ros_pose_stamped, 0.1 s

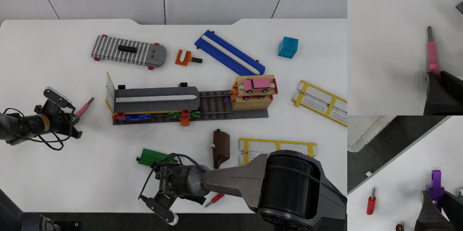R 135 -7 32, 11 -8 -99, 60 80 1, 22. L 350 323 18, 46 -30 -83, -55 -84 0, 13. Camera 11 5 845, 38 0 -92, -2 -100 -1
right_pose: {position: {x: 0.1354, y: -0.0075, z: 0.0317}, orientation: {x: 0.315, y: 0.947, z: -0.019, w: 0.065}}
right_gripper: {position: 0.0215}
left_pose: {position: {x: 0.3500, y: 0.3233, z: 0.0178}, orientation: {x: 0.917, y: -0.275, z: 0.278, w: 0.082}}
left_gripper: {position: 0.0132}

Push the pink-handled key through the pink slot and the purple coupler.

right_pose: {position: {x: 0.1294, y: -0.0057, z: 0.0589}, orientation: {x: 0.324, y: 0.944, z: -0.027, w: 0.050}}
right_gripper: {position: 0.0000}
left_gripper: {position: 0.0004}
